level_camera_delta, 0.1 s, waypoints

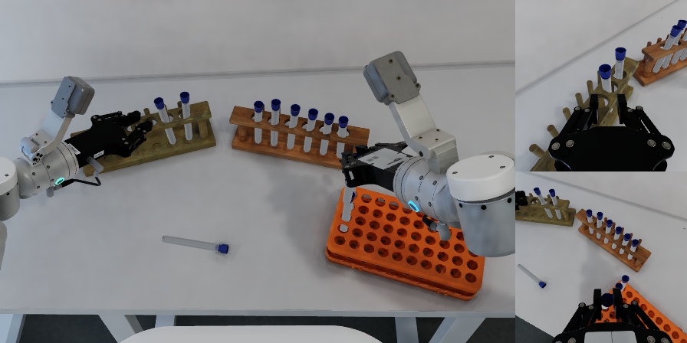R 110 636 453, -34 65 69, 90 -1 44, 14. L -215 764 618, 65 30 70, 73 0 -68, 22. Camera 878, -2 83 56, 100 3 0

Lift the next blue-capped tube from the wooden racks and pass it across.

R500505501499501501486 L505502505500501500501
